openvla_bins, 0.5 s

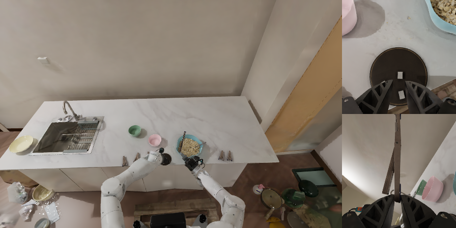R 73 297 1262, -66 -67 33, 16 31 94, 7. L -62 361 1317, 21 24 95, 93 25 -27, 16. Camera 1250, -2 -69 -72

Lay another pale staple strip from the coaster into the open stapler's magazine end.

128 128 128 128 128 128 0 127 133 130 126 128 129 51
